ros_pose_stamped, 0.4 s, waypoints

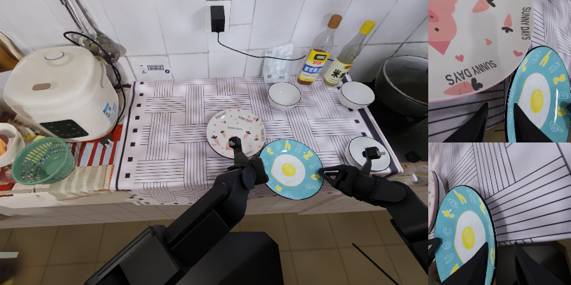R 416 -302 30, 58 42 -69, -16 -78 -61, 30. L 438 -103 27, 50 -52 -69, 2 -79 61, 30. Base. Camera 219 27 572, 49 0 -87, 0 -100 -1
right_pose: {position: {x: 0.4155, y: -0.3024, z: 0.0304}, orientation: {x: -0.904, y: 0.170, z: -0.269, w: 0.284}}
right_gripper: {position: 0.0301}
left_pose: {position: {x: 0.4376, y: -0.1027, z: 0.0270}, orientation: {x: 0.915, y: 0.091, z: 0.245, w: 0.308}}
left_gripper: {position: 0.0295}
base: {forward: 0.0000, left: 0.0000, turn_left: 0.000}

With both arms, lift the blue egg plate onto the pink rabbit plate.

right_pose: {position: {x: 0.4176, y: -0.2970, z: 0.0296}, orientation: {x: -0.904, y: 0.168, z: -0.268, w: 0.288}}
right_gripper: {position: 0.0300}
left_pose: {position: {x: 0.4363, y: -0.1059, z: 0.0281}, orientation: {x: 0.914, y: 0.090, z: 0.244, w: 0.311}}
left_gripper: {position: 0.0294}
base: {forward: 0.0000, left: -0.0001, turn_left: 0.000}
